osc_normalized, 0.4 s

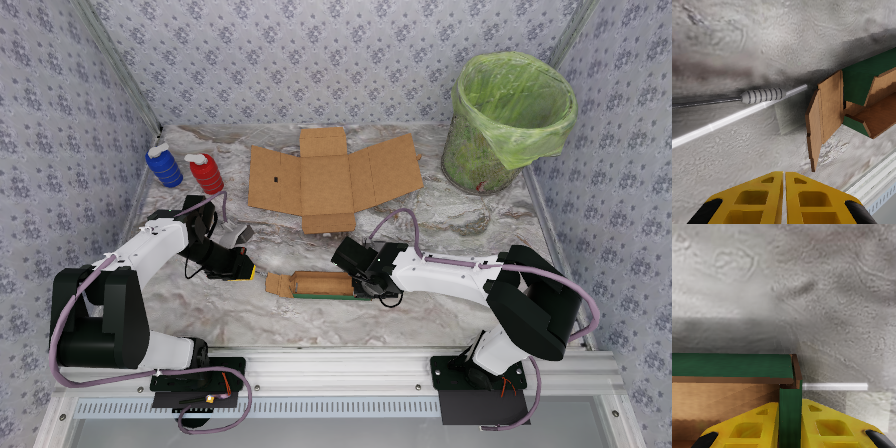R 193 -82 27, 26 1 -97, -3 -100 -2, 8. L 209 207 64, -6 -54 -84, -17 -82 54, 0. Camera -112 -1 853, 50 0 -87, 0 -100 -1

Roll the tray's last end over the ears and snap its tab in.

[0.000, 0.000, 0.000, 0.000, 0.011, 0.000, 0.95, 0.005, 0.025, -0.051, -0.010, 0.039, 0.096, 1.00]
